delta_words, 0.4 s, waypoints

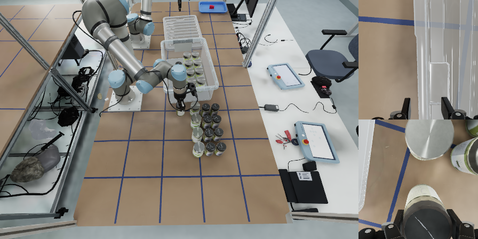R -6 859 590, 1 100 0, 29 0 -96, 58. L -10 900 1934, 0 100 -1, 10 -1 -99, 44. Camera 997, -1 87 50, 100 2 0

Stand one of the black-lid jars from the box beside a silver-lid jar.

R left 2 down 52 away 1 tipaway 0 close 40 L right 0 tipaway 1 open 1
